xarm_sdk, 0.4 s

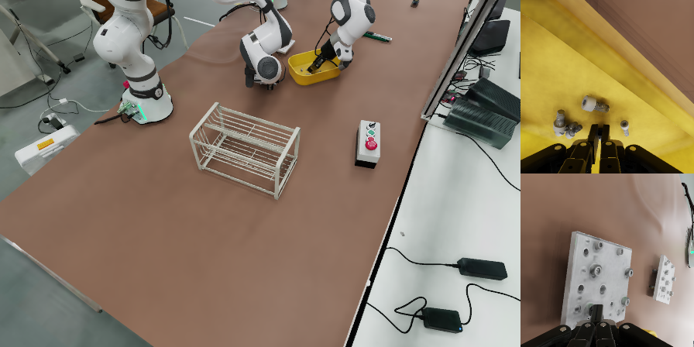R 339 -144 56, -34 69 -64, -28 58 77, 0. L 450 38 18, -55 -5 -84, 9 -100 0, 8. Camera 861 -1133 869, -30 51 -81, 87 50 -1
right.set_servo_cartesian([338.8, -143.8, 55.8, 129.9, -0.1, -154.2])
right.set_gripper_position(0)
left.set_servo_cartesian([450.1, 37.6, 18.5, 179.9, 33.2, 4.9])
left.set_gripper_position(79)

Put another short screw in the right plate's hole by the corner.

right.set_gripper_position(2)
left.set_servo_cartesian([448.6, 36.1, 31.7, 179.7, 33.0, 4.5])
left.set_gripper_position(0)
